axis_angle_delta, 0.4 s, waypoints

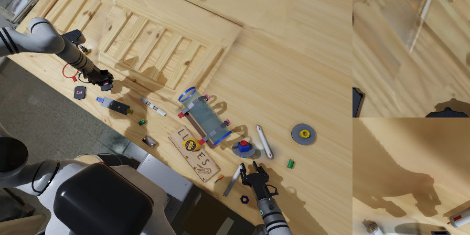R 297 -286 59, 56 49 -67, -66 75 0, 36. L 283 398 60, 1 1 -100, 77 -64 0, 52. Camera 228 -95 763, 11 19 -97, 54 -84 -10

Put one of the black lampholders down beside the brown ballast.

right position: 0.0 0.0 0.0; gripper: 3.7
left position: -1.5 -16.4 0.1; rotation: -0.03 0.00 -1.00 16.6; gripper: 1.1
